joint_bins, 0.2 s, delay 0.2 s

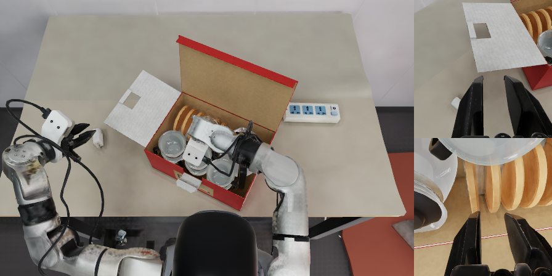R joints -106 -20 84 26 -12 1 76, 370 24 149, 48 -9 -87, 39 91 12, 21. L joints -20 82 24 16 -28 42 -75, 308 316 231, 73 -44 -53, -59 -80 -14, 19. Camera -6 5 876, 43 4 -90, 6 -100 -1

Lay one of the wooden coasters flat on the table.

123 132 142 135 137 123 126 61 128 128 128 128 128 128 128 62
